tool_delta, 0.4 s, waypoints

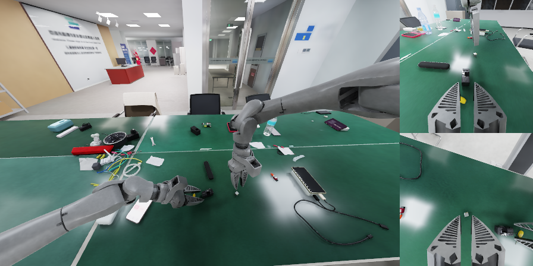R 196 561 318, 8 98 -18, -92 1 -39, 31. L -7 617 293, 72 65 24, 33 -1 -95, 42. Base. Camera 647, 0 58 81, 100 1 0

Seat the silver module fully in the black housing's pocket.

R499499534506501474501 L502498512500500500501 B500500500
